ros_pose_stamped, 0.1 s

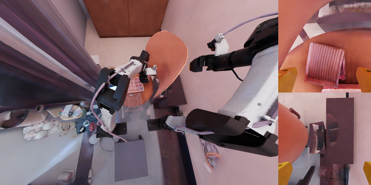R 278 -346 313, 46 1 -89, 1 -100 -1, 94. L 387 -113 54, 13 -42 -90, -99 3 -15, 78. Camera 63 15 631, 30 -9 -95, -11 -99 6
right_pose: {position: {x: 0.2775, y: -0.3458, z: 0.3126}, orientation: {x: -0.972, y: -0.005, z: -0.236, w: 0.006}}
right_gripper: {position: 0.0938}
left_pose: {position: {x: 0.3872, y: -0.1131, z: 0.0537}, orientation: {x: 0.666, y: -0.712, z: 0.201, w: 0.100}}
left_gripper: {position: 0.0784}

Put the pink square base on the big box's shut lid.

right_pose: {position: {x: 0.2776, y: -0.3458, z: 0.3128}, orientation: {x: -0.972, y: -0.005, z: -0.236, w: 0.006}}
right_gripper: {position: 0.0940}
left_pose: {position: {x: 0.3931, y: -0.1163, z: 0.0559}, orientation: {x: 0.650, y: -0.720, z: 0.217, w: 0.110}}
left_gripper: {position: 0.0817}
